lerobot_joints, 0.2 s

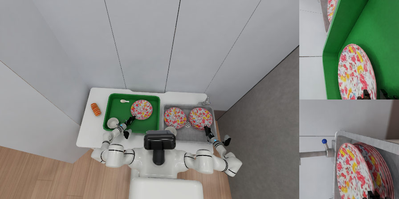R joints -3 81 -138 -41 21 -52 128, 332 -417 67, 85 28 -45, -44 -8 -89, 2. L joints -2 -104 109 49 37 38 37, 393 220 39, 73 -51 -45, -39 23 -89, 24. Camera -120 48 1435, 46 3 -89, 6 -100 0
{"right_j1.pos": -3.2, "right_j2.pos": 80.8, "right_j3.pos": -137.7, "right_j4.pos": -41.3, "right_j5.pos": 21.3, "right_j6.pos": -52.1, "right_j7.pos": 127.9, "right_grip.pos": 3, "left_j1.pos": -2.0, "left_j2.pos": -104.2, "left_j3.pos": 109.3, "left_j4.pos": 49.0, "left_j5.pos": 36.9, "left_j6.pos": 38.2, "left_j7.pos": 36.5, "left_grip.pos": 41}

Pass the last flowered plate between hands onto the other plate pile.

{"right_j1.pos": -1.2, "right_j2.pos": 84.4, "right_j3.pos": -138.2, "right_j4.pos": -34.7, "right_j5.pos": 21.0, "right_j6.pos": -55.0, "right_j7.pos": 128.5, "right_grip.pos": 0, "left_j1.pos": -4.3, "left_j2.pos": -105.7, "left_j3.pos": 108.7, "left_j4.pos": 46.1, "left_j5.pos": 36.7, "left_j6.pos": 38.3, "left_j7.pos": 37.5, "left_grip.pos": 41}
